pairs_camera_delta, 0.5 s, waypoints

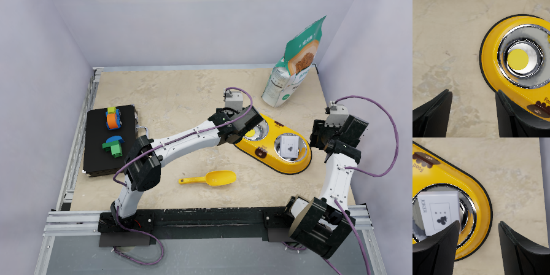R 418 -1 930, 5 -38 93, 100 4 -4, 48. L 87 -44 944, 2 -37 93, 100 -1 -3, 50. Camera 979, -1 -46 -89

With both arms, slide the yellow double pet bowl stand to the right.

R: position x=-2 y=-14 z=-13 rotation rx=+3.6 ry=-0.6 rz=-2.3 grip=+1 | L: position x=-5 y=-9 z=-13 rotation rx=+1.8 ry=+0.5 rz=-0.8 grip=+1
